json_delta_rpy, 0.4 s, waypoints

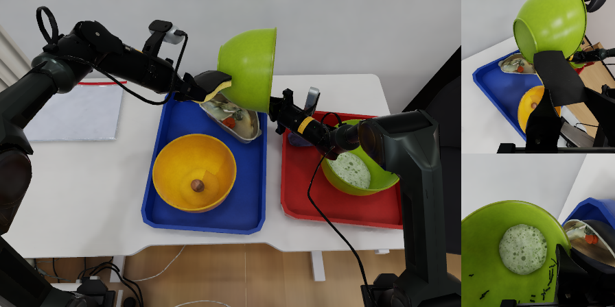R 519 -87 164, 72 67 -17, -24 2 -97, 6. L 414 93 339, 18 -65 -74, -64 -65 41, 55. Camera 7 17 849, 45 -1 -89, -1 -100 0

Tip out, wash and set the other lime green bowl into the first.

{"right": {"position": {"x": 0.2, "y": -1.5, "z": 0.0}, "rotation": {"roll": 0.0, "pitch": -0.3, "yaw": 0.0}, "grip": 0.00}, "left": {"position": {"x": 40.2, "y": 14.5, "z": -25.0}, "rotation": {"roll": -1.0, "pitch": 0.4, "yaw": -3.7}, "grip": 0.18}}
